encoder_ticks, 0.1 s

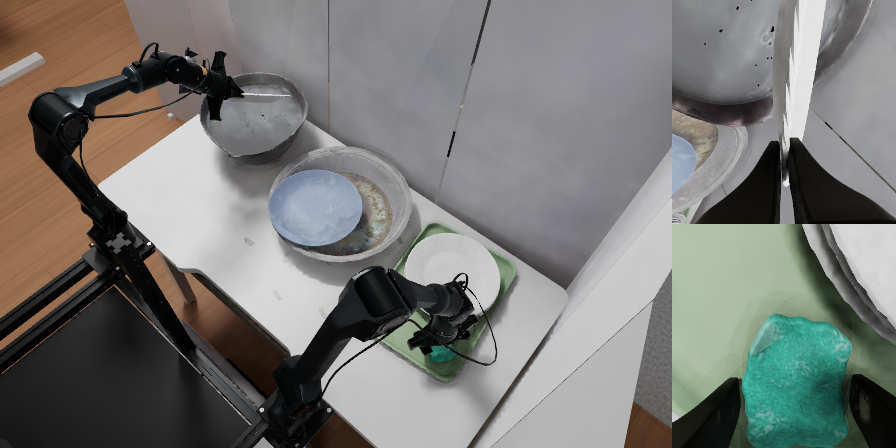R joints -24 115 -63 0 39 -85, 320 -438 21, 0 -1 -100, 89 -46 1, 67. L joints 2 86 -68 -13 35 -108, 419 289 271, 66 -12 -74, 68 50 53, 5. Camera -173 -561 1198, 42 37 -83, 66 -75 0
1777,3360,1333,2051,2491,1075,67,2075,3030,1274,1897,2441,818,5

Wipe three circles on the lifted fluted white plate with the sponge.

1777,3360,1333,2051,2491,1075,67,2075,3031,1281,1896,2434,821,0
